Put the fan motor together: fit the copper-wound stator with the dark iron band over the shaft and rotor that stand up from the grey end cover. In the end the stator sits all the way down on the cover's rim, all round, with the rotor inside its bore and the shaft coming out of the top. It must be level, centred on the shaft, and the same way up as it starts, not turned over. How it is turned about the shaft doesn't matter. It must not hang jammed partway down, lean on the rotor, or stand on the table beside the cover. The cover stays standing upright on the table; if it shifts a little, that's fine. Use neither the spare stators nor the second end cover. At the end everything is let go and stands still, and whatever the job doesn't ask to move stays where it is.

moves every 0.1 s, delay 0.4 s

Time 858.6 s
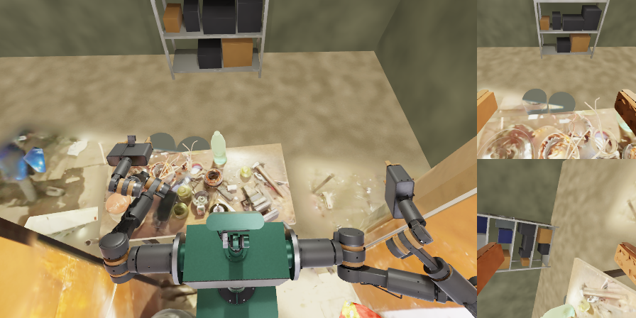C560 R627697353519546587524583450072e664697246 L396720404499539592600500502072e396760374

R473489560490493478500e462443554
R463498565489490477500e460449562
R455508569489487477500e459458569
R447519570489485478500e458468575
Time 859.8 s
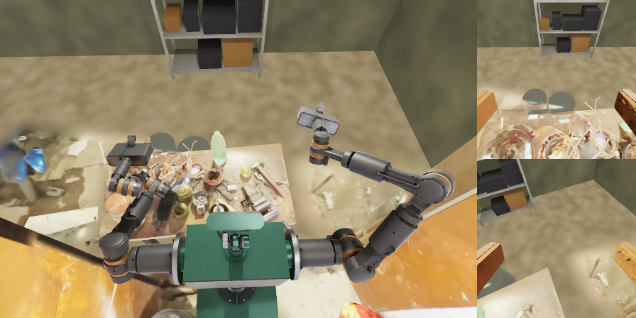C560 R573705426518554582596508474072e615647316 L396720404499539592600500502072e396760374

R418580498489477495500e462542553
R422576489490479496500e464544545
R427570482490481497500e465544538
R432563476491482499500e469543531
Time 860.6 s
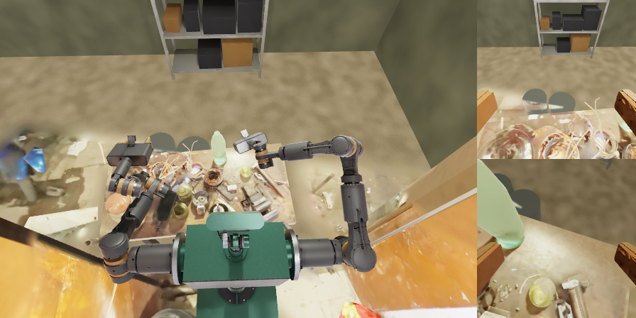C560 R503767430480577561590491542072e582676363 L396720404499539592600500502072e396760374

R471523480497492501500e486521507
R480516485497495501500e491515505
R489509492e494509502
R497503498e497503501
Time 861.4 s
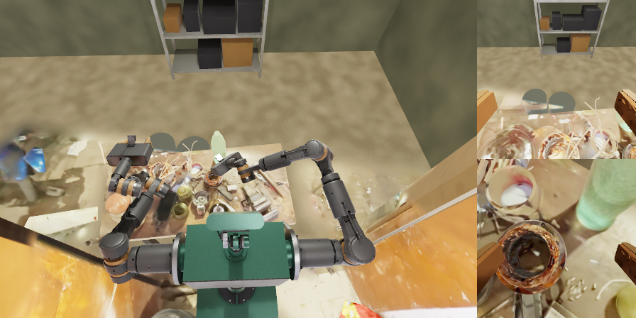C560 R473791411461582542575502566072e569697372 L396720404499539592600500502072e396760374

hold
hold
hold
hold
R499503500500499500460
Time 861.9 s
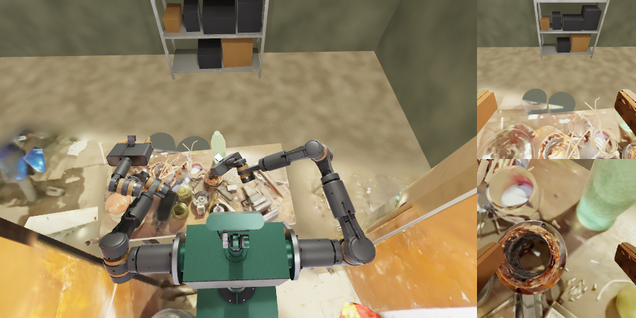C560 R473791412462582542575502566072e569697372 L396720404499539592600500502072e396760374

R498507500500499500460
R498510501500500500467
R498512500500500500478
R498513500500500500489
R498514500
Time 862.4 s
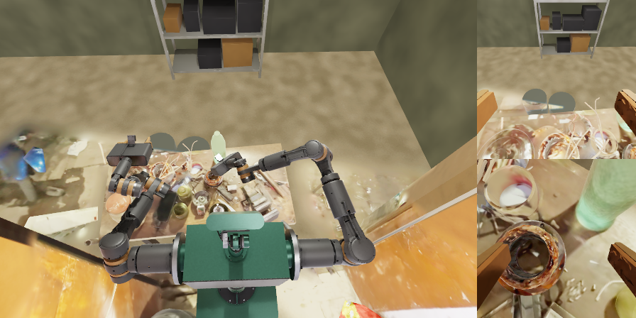C560 R473793412462582542575501566052e568698373 L396720404499539592600500502072e396760374

R499514500
R499513500
R500513500
R500513499
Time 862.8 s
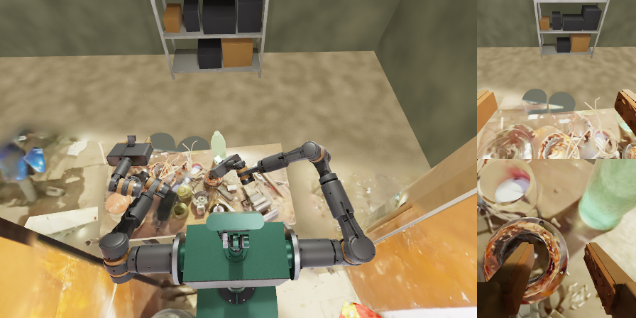C560 R472797412462582542575501566031e567701373 L396720404499539592600500502072e396760374

R500514499
R500514500
R500511500
R500509500
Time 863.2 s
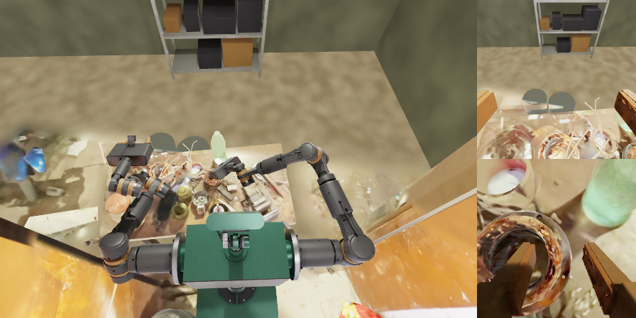C560 R472803412462582542575501566030e566705374 L396720404499539592600500502072e396760374

R500507500
R500505500
R500503500
R500502500
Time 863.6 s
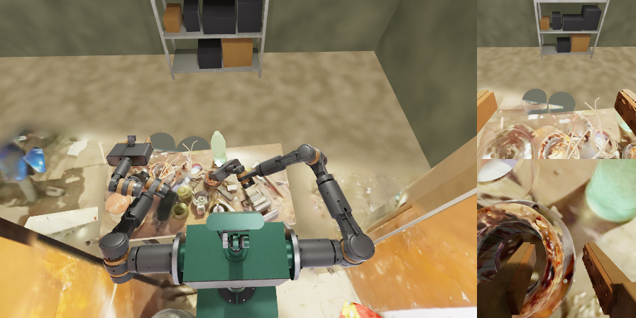C560 R472808412462582542575501566030e565708375 L396720404499539592600500502072e396760374

R500501500500500500470
R500500500500500500470
R500500500500500500479
R500501500500500500489
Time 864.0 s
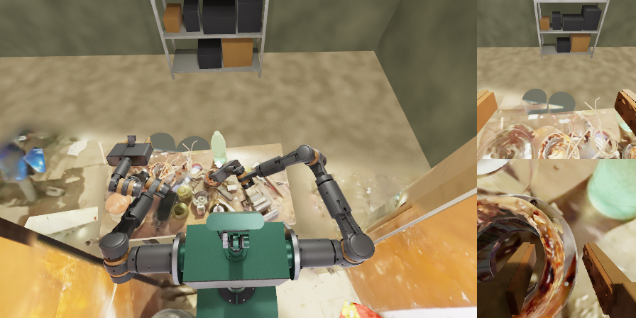C560 R472809412462582542575501566030e565709375 L396720404499539592600500502072e396760374

R500500500500500500489
R501500500500500500489
R500498500
R500495500
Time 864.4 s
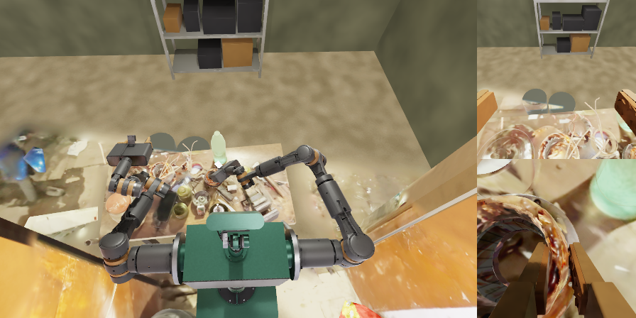C560 R471809412461582542575501566011e565709375 L396720404499539592600500502072e396760374

R500492500
R500490500
R499487500
R499485501
R499484501
R500484501
R499484500
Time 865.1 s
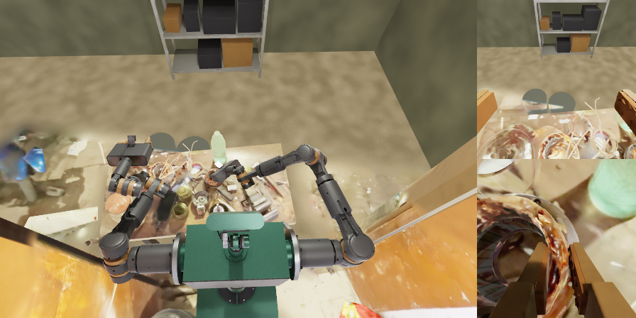C560 R472807411462583541575501567011e565707375 L396720404499539592600500502072e396760374

R499485500
R499485500
R500484501
R500484501
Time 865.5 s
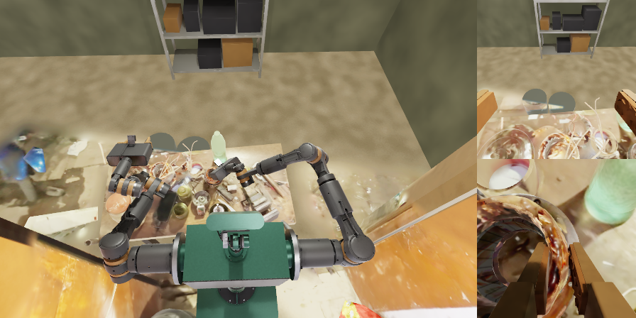C560 R472801411462583541574500567011e566703374 L396720404499539592600500502072e396760374

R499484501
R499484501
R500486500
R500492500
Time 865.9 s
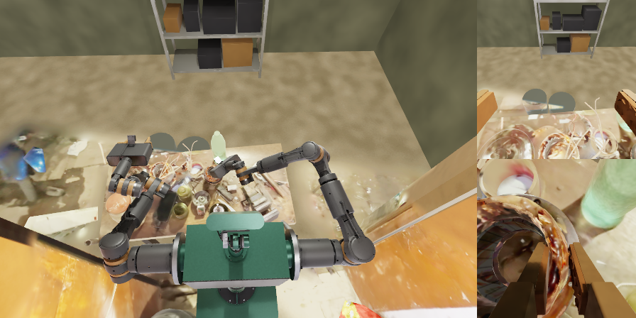C560 R472796411462583541574500567011e567699373 L396720404499539592600500502072e396760374

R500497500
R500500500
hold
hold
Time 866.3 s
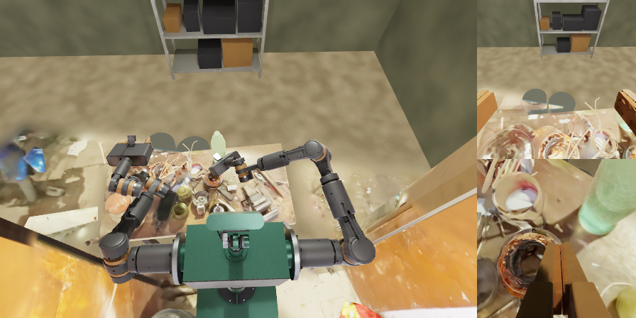C560 R471789412461582542575501566000e568696372 L396720404499539592600500502072e396760374

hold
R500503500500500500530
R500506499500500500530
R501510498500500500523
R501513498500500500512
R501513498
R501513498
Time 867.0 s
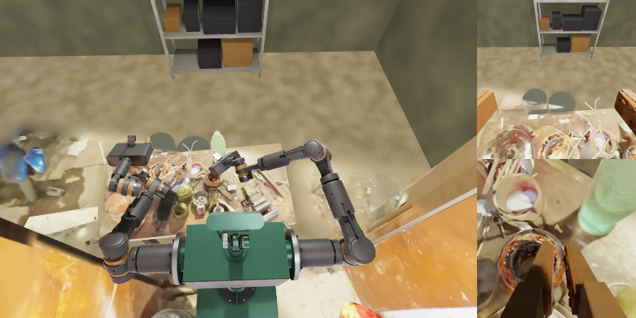C560 R471789412461582542575501566012e568696372 L396720404499539592600500502072e396760374

R500513499
R500513499
R500513498
R501513499
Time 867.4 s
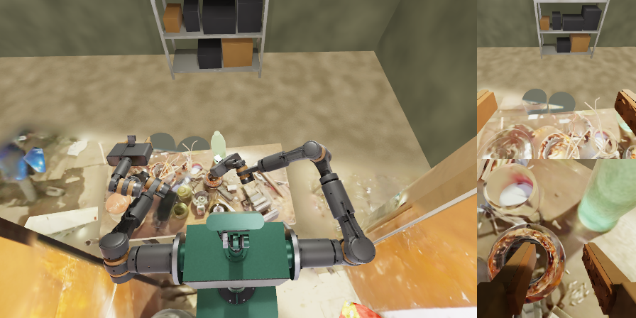C560 R472795412462582543575501566029e567699373 L396720404499539592600500502072e396760374

R501514499
R500514499
R500513499
R500513500
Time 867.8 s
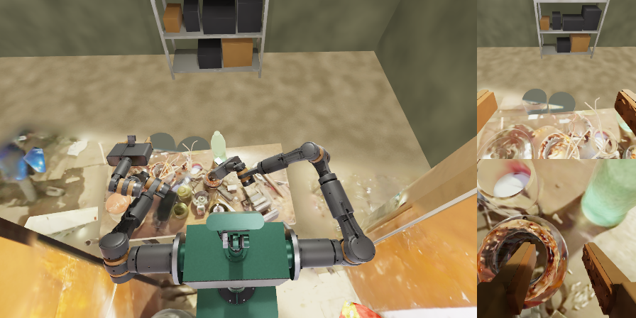C560 R472800411462582542575501566029e566702374 L396720404499539592600500502072e396760374

R500511500
R500509500
R500507500
R500506499
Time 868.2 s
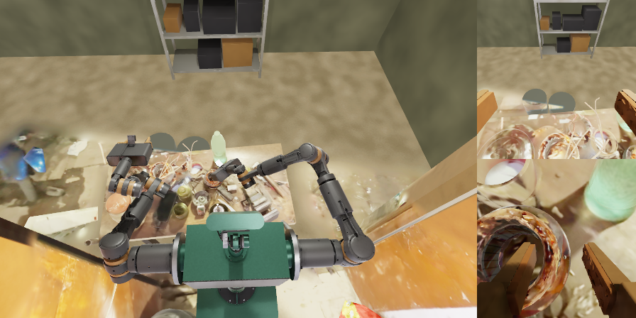C560 R472805411462582542575501566029e566705374 L396720404499539592600500502072e396760374

R500503499
R500502500
R499501500500500500470
R499500500500500500470
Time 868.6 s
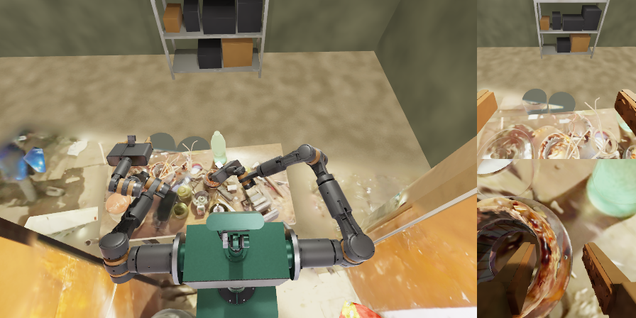C560 R472808411462582542575501566029e565708375 L396720404499539592600500502072e396760374

R500500500500500500479
R500500500500500500488
R500500500500500500488
R500500500500500500488
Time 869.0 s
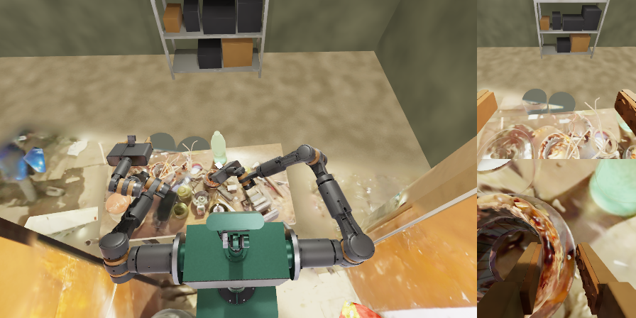C560 R472809410461582542575501566016e565709375 L396720404499539592600500502072e396760374

R500498500
R500495500
R500492500
R500490500
R499487500
R499485500
R499484501
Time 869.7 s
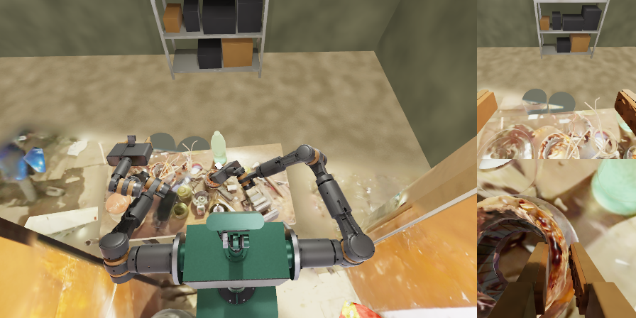C560 R472809410462583542575501567012e565708375 L396720404499539592600500502072e396760374

R499484501
R499485501
R499485500
R499484500
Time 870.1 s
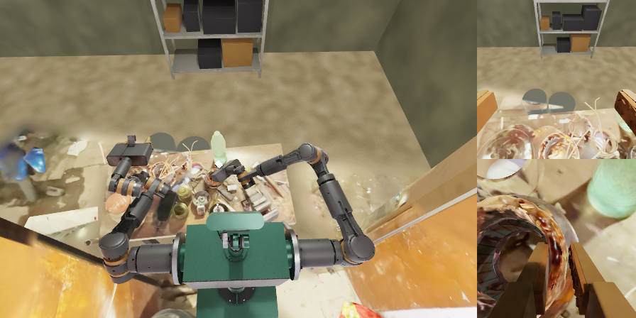C560 R472804410462583541575501567012e566704374 L396720404499539592600500502072e396760374

R499484501
R499484501
R499485500
R499485500
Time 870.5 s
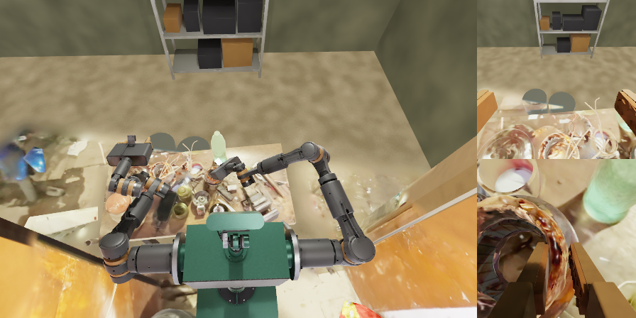C560 R472798410462583541575500567012e566700373 L396720404499539592600500502072e396760374

R499485500
R499490501
R499496501
hold
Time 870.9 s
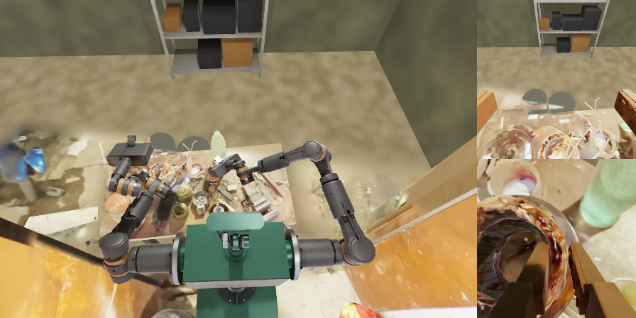C560 R472792410462583541574500567012e567697372 L396720404499539592600500502072e396760374

hold
hold
R500495494e502496499
R499484478499497501490e506486495
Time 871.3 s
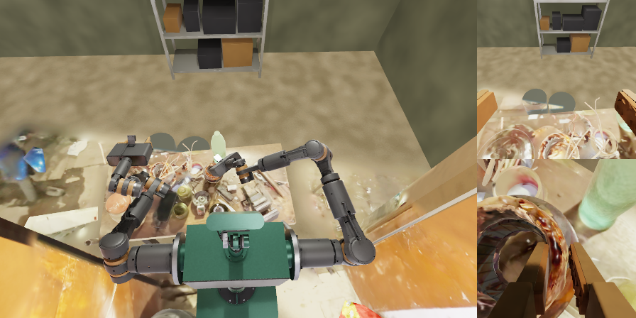C560 R472789410462583542574500567012e568694371 L396720404499539592600500502072e396760374

R498470458499493501490e512473489
R500460443499491501490e516464484
R504457432500489501490e518460479
R508458426501488500490e519460476
R512464432501489500490e517465476
R512474444501491500490e514472479
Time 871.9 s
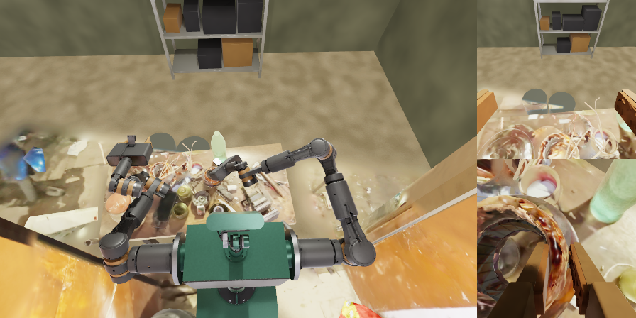C560 R472781397459583538570502571012e572687368 L396720404499539592600500502072e396760374

R509485466502495499490e508483487
R504494487e503494495
R501498497
hold
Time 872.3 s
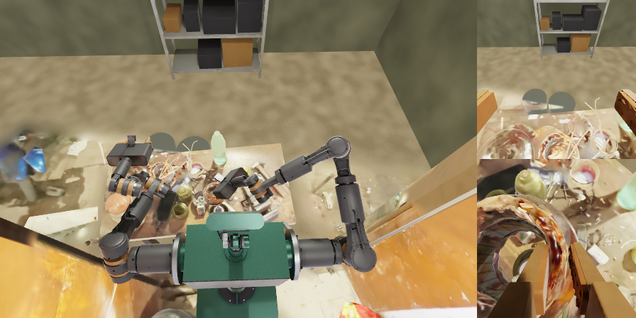C560 R477765368453583531558502582012e579673360 L396720404499539592600500502072e396760374

hold
hold
hold
R500506502e499504504
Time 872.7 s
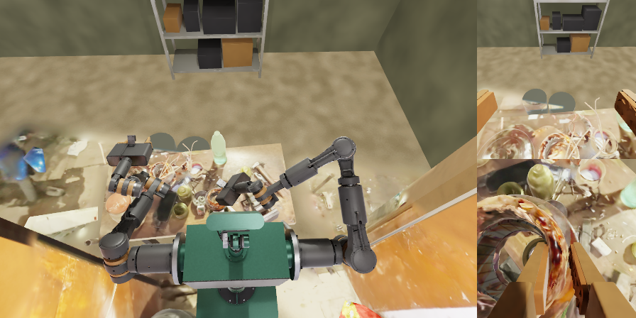C560 R479762362453583531555500583012e580670358 L396720404499539592600500502072e396760374

R500521506e494513511
R500538507500501499490e487524518
R499549503e482531521
R498551497e482533520
R499544493499499500490e485529516
R500529493e491519510
R500512497e497508504
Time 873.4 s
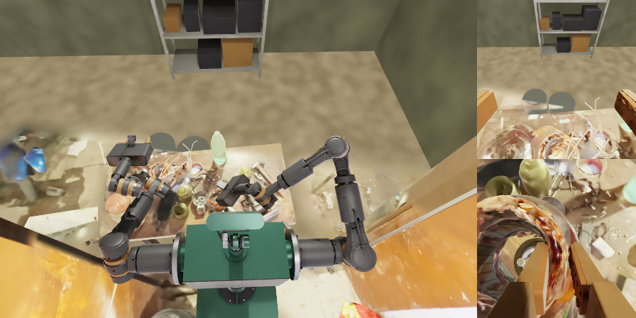C560 R478773365453582532556500583012e577676362 L396720404499539592600500502072e396760374

R500503499
hold
hold
hold
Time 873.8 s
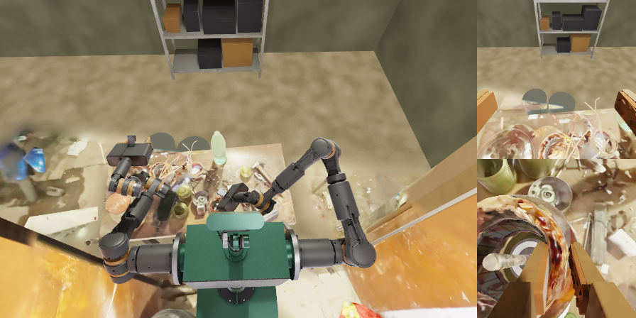C560 R478788363453583531555501583012e571686367 L396720404499539592600500502072e396760374

hold
R500502501
R501504501
R501505500
R501506500
R501506500
R500507500
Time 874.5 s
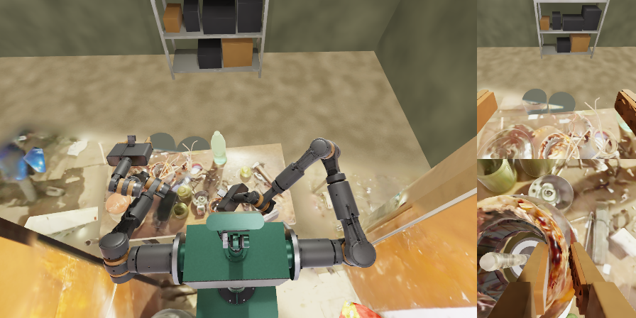C560 R478788363453583530555501583012e571687368 L396720404499539592600500502072e396760374

R500507500
R500507500
R500506500
R500506500
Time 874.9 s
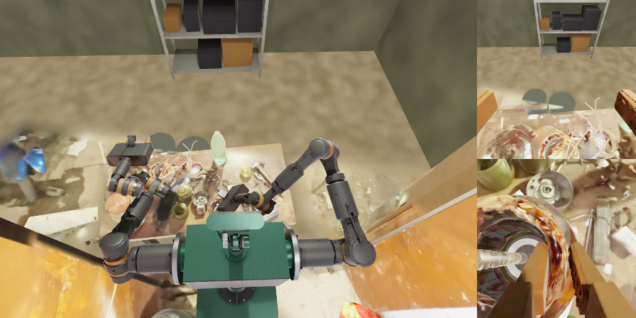C560 R478791363453583531555501583012e571689369 L396720404499539592600500502072e396760374

R500507500
R500507500
R500504499
R500503499
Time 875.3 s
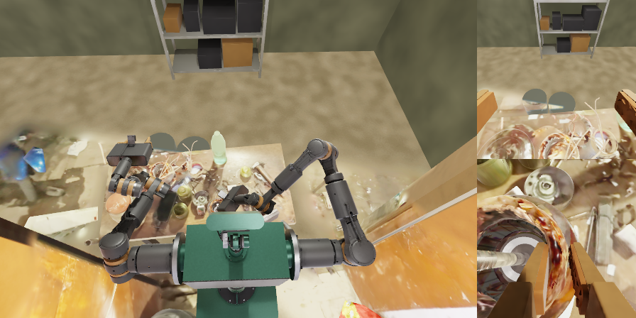C560 R478794363453583531555501583012e570691370 L396720404499539592600500502072e396760374

R500504500
R500505500
R500504500
R500504500
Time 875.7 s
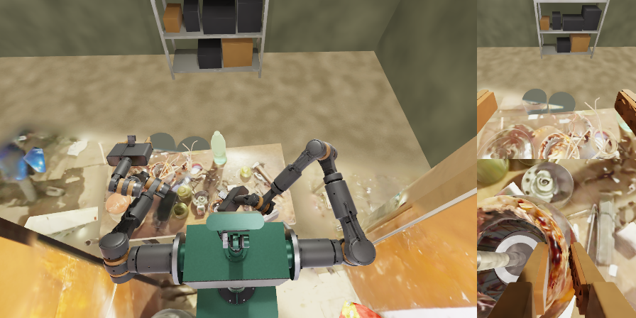C560 R478796363453583531556501583012e570693371 L396720404499539592600500502072e396760374

R500503500
R500503500
R500503500
R500503500
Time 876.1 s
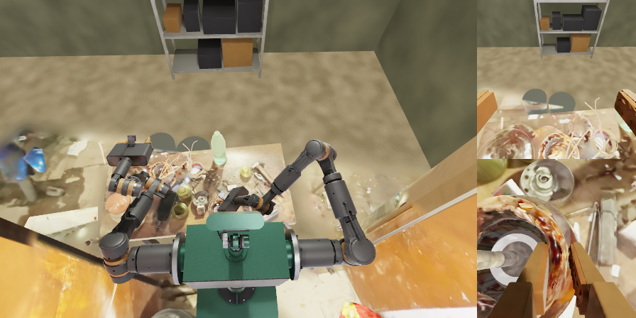C560 R478797363453583531556501583012e570695371 L396720404499539592600500502072e396760374

R500502500
R500502500
R500502500
R500502500
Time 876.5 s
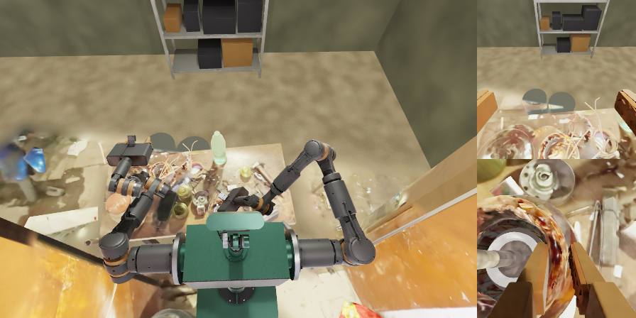C560 R478799363453583531556501583012e569696372 L396720404499539592600500502072e396760374

R500502500
R500502500
R500502500
R500503500
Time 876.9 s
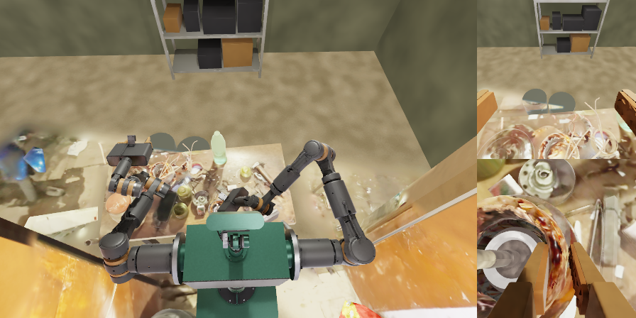C560 R478800363453583531556501583012e569697372 L396720404499539592600500502072e396760374

R500503500
R500502500
hold
hold
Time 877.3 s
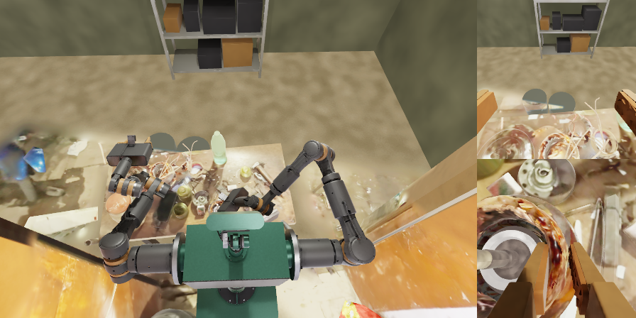C560 R478800363453583531556501583012e569697372 L396720404499539592600500502072e396760374

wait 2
R500502499
R499504499
R499503499500499500514
R500501499500499500509
hold
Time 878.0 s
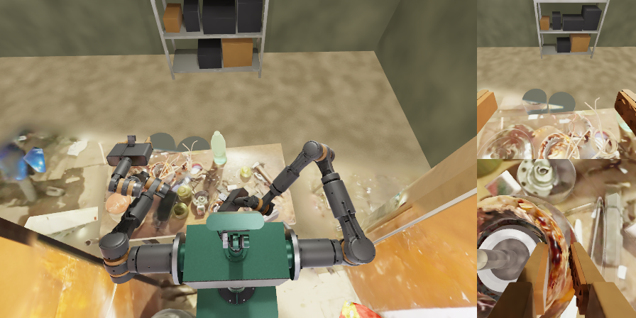C560 R478801363453583531556501583012e569698373 L396720404499539592600500502072e396760374

hold
hold
hold
hold
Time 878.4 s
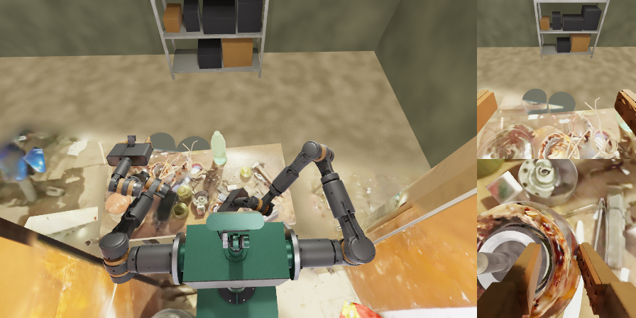C560 R478801363452582531555501583021e568699373 L396720404499539592600500502072e396760374

R500498500
R500496500
R500493500
R500491500
R501489500
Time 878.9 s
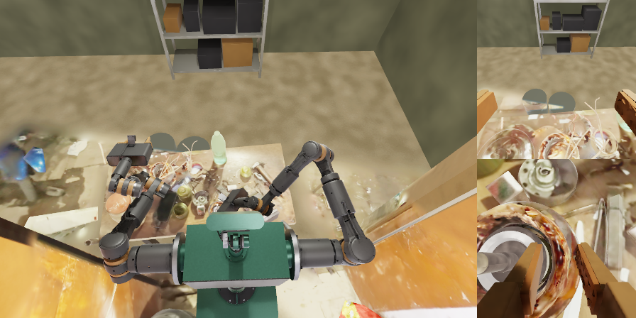C560 R478801363452582531555501583020e568699373 L396720404499539592600500502072e396760374

R502488500
R502487500
R503487499
R504487499
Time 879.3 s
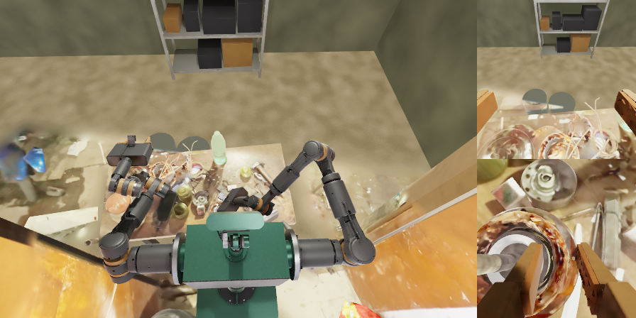C560 R478798363452582531555501584020e569696372 L396720404499539592600500502072e396760374

R504487498
R505488498
R506489498
R506489498500500500540
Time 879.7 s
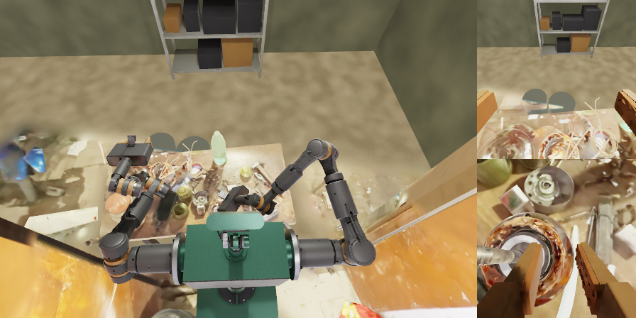C560 R479792363452582531555501584020e571691370 L396720404499539592600500502072e396760374

R506488498500500500540
R506488498500500500540
R506489498500500500531
R506489498500500500519
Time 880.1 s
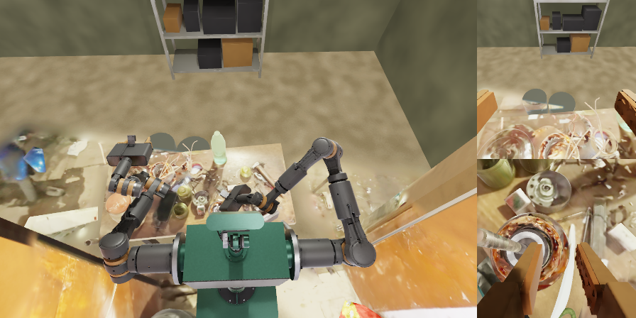C560 R481788362452582531555501584029e574686368 L396720404499539592600500502072e396760374

R506489498500500500508
R505490498
R504491499
R502495500
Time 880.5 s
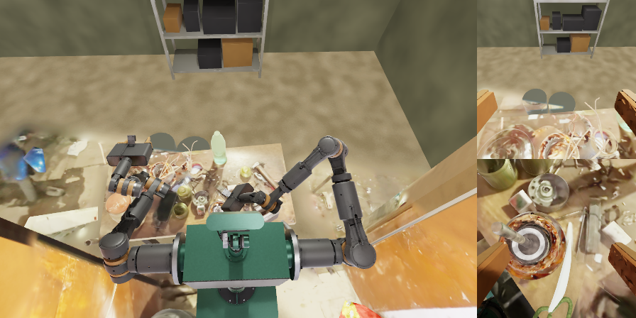C560 R484783361452582531555501584067e577682367 L396720404499539592600500502072e396760374

R501499500
hold
hold
hold
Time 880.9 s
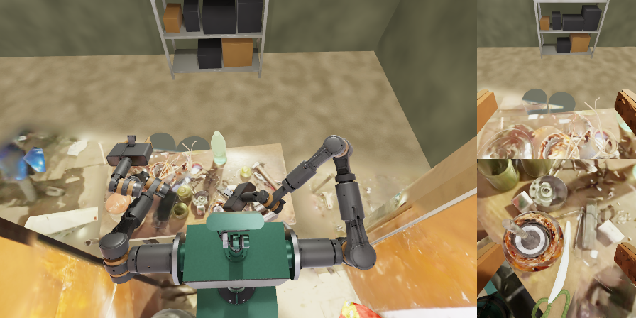C560 R485780360452582531555501584071e580679365 L396720404499539592600500502072e396760374

hold
hold
hold
hold
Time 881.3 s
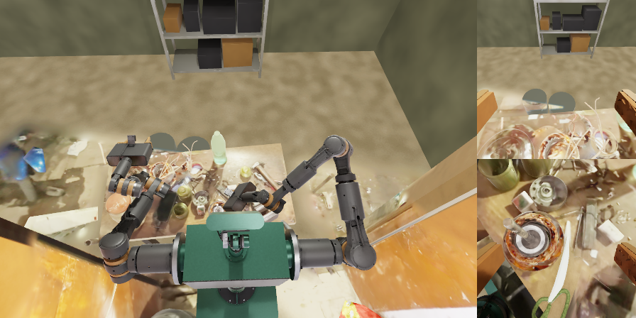C560 R486780360452582531555501584071e580679365 L396720404499539592600500502072e396760374

hold
hold
hold
hold
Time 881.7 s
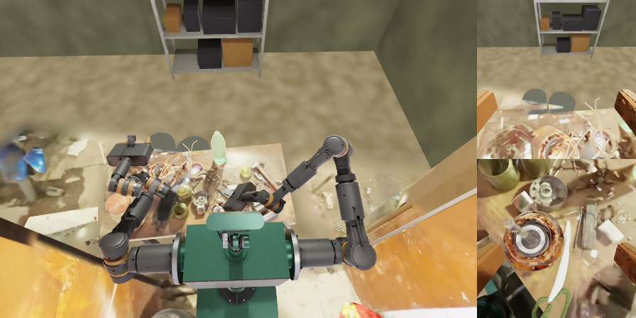C560 R486780360452582531555501584071e580679365 L396720404499539592600500502072e396760374

hold
hold
hold
